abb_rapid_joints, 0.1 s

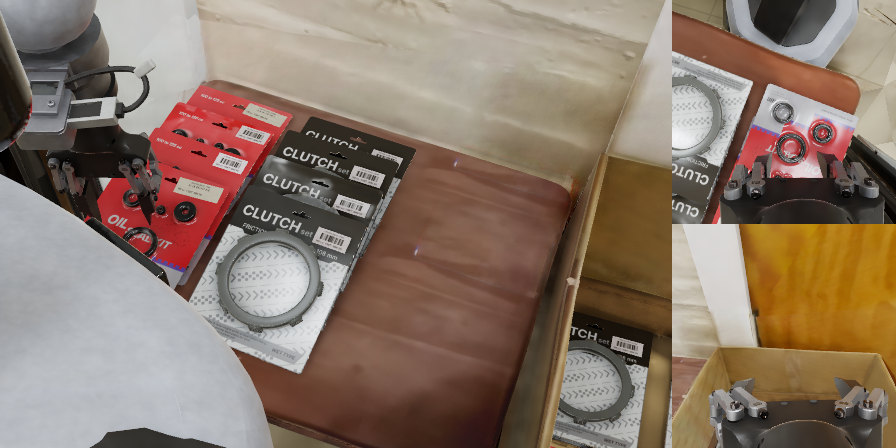R joints -8 -34 -19 110 93 -31 -39, 417 -441 323, 76 32 -57, 39 -92 0, 90. L joints 97 16 -63 -141 -4 8 75, 246 237 71, 3 0 -100, -61 80 -1, 51. Camera -19 -247 731, 48 37 -80, 62 -79 0
T_ROB_R: MoveAbsJ [-7.9,-34.0,-18.8,110.2,92.6,-31.5,-38.8], vmax, fine, tool0;
T_ROB_R: g_MoveTo 89.8;
T_ROB_L: MoveAbsJ [97.0,16.1,-63.2,-141.0,-4.1,7.7,75.2], vmax, fine, tool0;
T_ROB_L: g_MoveTo 51.2;

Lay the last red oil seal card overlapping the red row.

T_ROB_L: MoveAbsJ [96.4,16.5,-62.6,-140.6,-4.7,7.6,74.7], vmax, fine, tool0;
T_ROB_L: g_MoveTo 52.4;
